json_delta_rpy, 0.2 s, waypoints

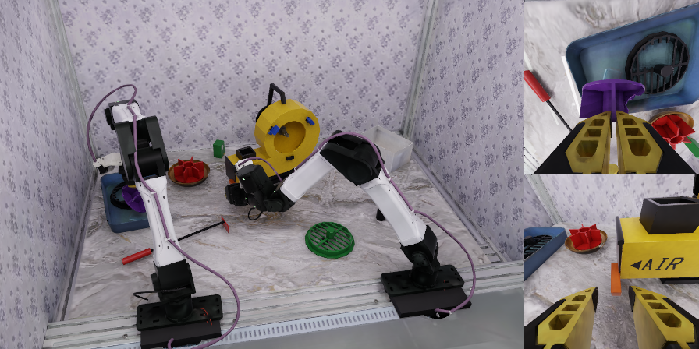R 404 118 68, 88 29 -38, 30 -95 -3, 37. L 399 412 119, 4 4 -100, 100 -4 4, 4. Camera -735 226 941, 80 -13 -58, -16 -99 0

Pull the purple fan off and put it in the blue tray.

{"right": {"position": {"x": 9.8, "y": 0.8, "z": -8.2}, "rotation": {"roll": -2.1, "pitch": -0.7, "yaw": 0.0}}, "left": {"position": {"x": -0.6, "y": -1.8, "z": -14.6}, "rotation": {"roll": 1.1, "pitch": 0.8, "yaw": 1.5}, "grip": 0.00}}
